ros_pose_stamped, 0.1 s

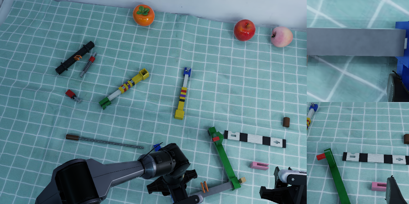R 210 -283 237, 79 6 -62, 7 -100 -1, 24. L 167 -28 25, -15 -8 -99, -46 89 0, 20. Camera -5 3 1022, 41 6 -91, 15 -99 0
right_pose: {position: {x: 0.2097, y: -0.2833, z: 0.2369}, orientation: {x: -0.898, y: -0.029, z: -0.438, w: 0.018}}
right_gripper: {position: 0.0240}
left_pose: {position: {x: 0.1667, y: -0.0280, z: 0.0245}, orientation: {x: 0.235, y: -0.968, z: 0.022, w: 0.083}}
left_gripper: {position: 0.0200}

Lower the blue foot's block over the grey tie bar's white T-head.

right_gripper: {position: 0.0237}
left_pose: {position: {x: 0.1658, y: -0.0264, z: 0.0217}, orientation: {x: 0.238, y: -0.967, z: 0.021, w: 0.083}}
left_gripper: {position: 0.0000}
